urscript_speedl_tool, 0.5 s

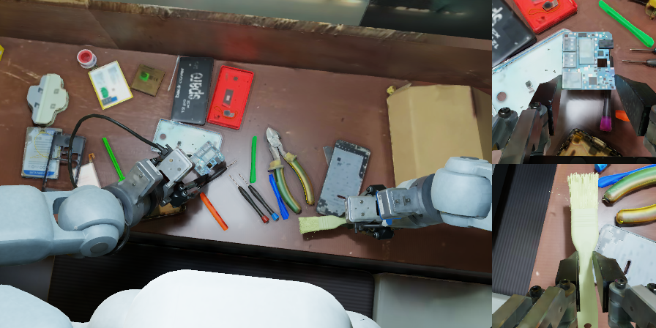R 177 1210 129, -46 89 -4, -11 -1 99, 14. L -91 1209 228, 46 78 42, 68 0 -73, 46. Camera 1265, 0 98 19, 100 0 0

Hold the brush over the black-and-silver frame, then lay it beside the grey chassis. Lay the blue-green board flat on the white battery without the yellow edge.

speedl(in_tool([0.063, 0.017, 0.033, -0.02, -0.01, 0.03]), a=5) # right
rq_move(255) # right
speedl(in_tool([-0.107, -0.058, -0.084, 0.28, -0.01, -0.35]), a=5) # left
rq_move(255) # left
